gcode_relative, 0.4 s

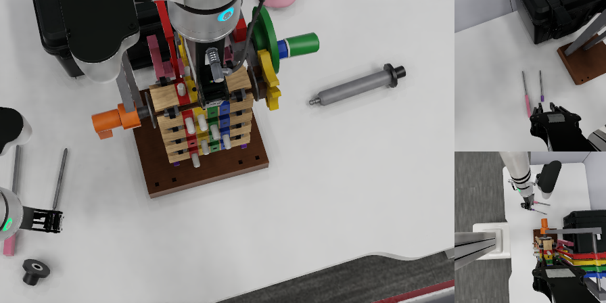R 378 19 264, 2 4 -100, 100 0 2, 23. L 348 251 59, 17 -7 -98, -36 -93 0, 28. Camera 110 69 822, 32 -9 -94, -27 -96 0

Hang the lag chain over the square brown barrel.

T1 G91 G1 X-0.1 Y0.1 Z-0.6 A0.0 B0.0 C0.0 S11.1
T2 G91 G1 X0.0 Y0.0 Z0.0 A0.0 B0.0 C0.0 S28.6
